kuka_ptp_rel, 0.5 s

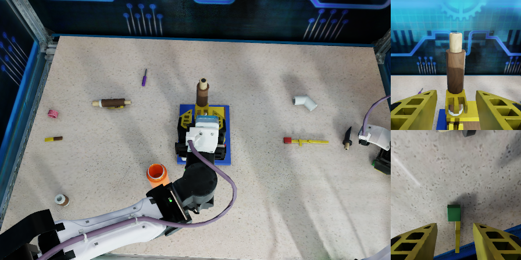R joints -26 114 82 -56 4 -84, 333 -480 39, -1 -7 -100, 86 -52 3, 39. L joints -58 93 48 46 -58 0, 338 27 252, 100 -1 0, -1 -100 0, 42. Camera 34 34 826, 43 1 -90, 4 -100 1

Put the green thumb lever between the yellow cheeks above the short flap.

R: PTP_REL {A1 -0.03, A2 0.59, A3 -1.63, A4 2.43, A5 0.04, A6 -0.03}
R: GRIP(38.6)
L: GRIP(42.8)
